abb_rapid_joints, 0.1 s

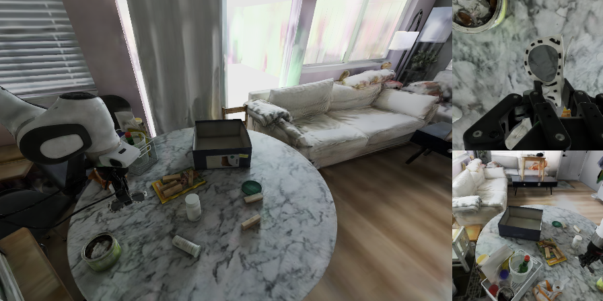R joints -14 -7 11 -158 2 153 19, 391 -23 104, 1 0 -100, 42 91 0, 29. Camera 239 -525 582, 68 47 -57, 57 -82 0
MoveAbsJ [-13.6,-7.1,10.6,-158.1,2.4,153.3,18.9], vmax, fine, tool0;
g_MoveTo 29.2;

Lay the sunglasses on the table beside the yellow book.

MoveAbsJ [-16.3,-1.0,8.7,-151.8,0.2,152.3,21.8], vmax, fine, tool0;
g_MoveTo 0.0;
